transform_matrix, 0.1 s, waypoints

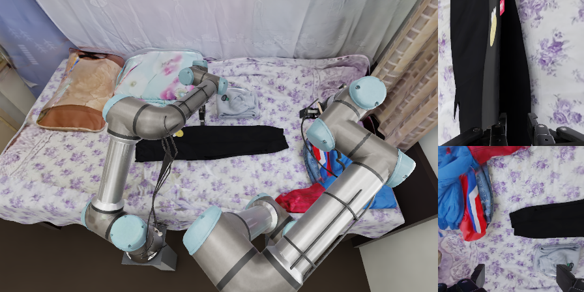R 373 -357 422, 49 0 -87, 0 100 0, 88. L 620 94 72, -50 -3 -87, 87 5 -50, 29. Camera -190 -33 1071, 55 3 -83, 4 -100 -1
right matrix: -0.870 -0.004 0.493 0.373 -0.003 1.000 0.003 -0.357 -0.493 0.001 -0.870 0.422; gripper: 0.088
left matrix: -0.056 0.866 -0.497 0.620 0.998 0.048 -0.029 0.094 -0.002 -0.498 -0.867 0.072; gripper: 0.029

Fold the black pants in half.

left matrix: -0.058 0.866 -0.496 0.619 0.998 0.050 -0.030 0.095 -0.001 -0.497 -0.868 0.070; gripper: 0.036
